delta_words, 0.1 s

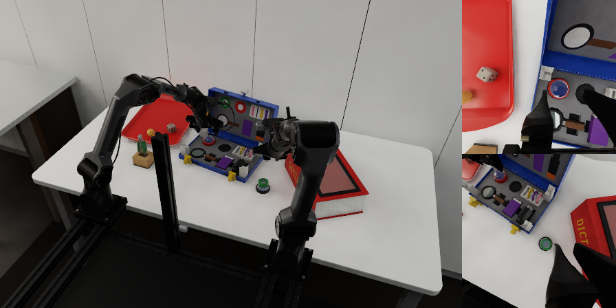R 143 839 1006, -5 87 50, 100 0 10, 25. L -85 917 1259, 11 92 39, 96 0 -28, 67. Camera 991, 0 63 77, 100 -1 0

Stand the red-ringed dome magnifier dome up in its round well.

R right 0 close 1 L down 10 away 2 cw 7 open 1
